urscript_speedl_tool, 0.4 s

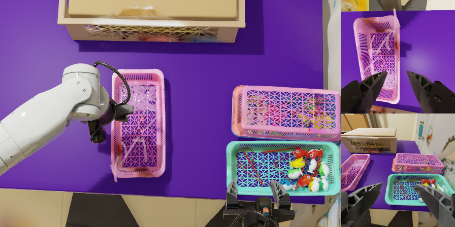R 188 1201 95, 1 59 80, 100 1 -2, 79. L -147 1262 263, 12 99 0, -99 12 -1, 47. Camera 1343, 0 98 21, 100 0 0

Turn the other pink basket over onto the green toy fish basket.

speedl(in_tool([0.000, 0.000, 0.000, 0.00, 0.00, 0.00]), a=5) # right
rq_move(0) # right
speedl(in_tool([0.002, 0.008, 0.101, -0.03, 0.00, -0.02]), a=5) # left
rq_move(107) # left
